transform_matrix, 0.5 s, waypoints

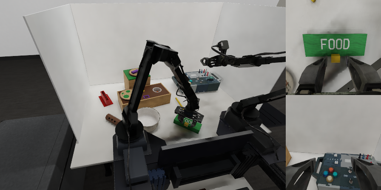R 350 -264 316, 95 7 -29, 7 -100 -1, 69. L 85 -46 50, 11 -14 -98, -73 -68 1, 45. Camera -402 323 664, 79 -17 -59, -21 -98 0
right matrix: 0.289 0.070 0.955 0.350 0.014 -0.998 0.069 -0.264 0.957 -0.007 -0.289 0.316; gripper: 0.069
left matrix: 0.674 -0.730 0.111 0.085 -0.717 -0.683 -0.136 -0.046 0.175 0.012 -0.984 0.050; gripper: 0.045

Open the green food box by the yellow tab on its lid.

right matrix: 0.287 0.070 0.955 0.350 0.014 -0.998 0.069 -0.264 0.958 -0.006 -0.288 0.317
left matrix: 0.680 -0.724 0.114 0.086 -0.712 -0.689 -0.132 -0.045 0.174 0.008 -0.985 0.048; gripper: 0.038
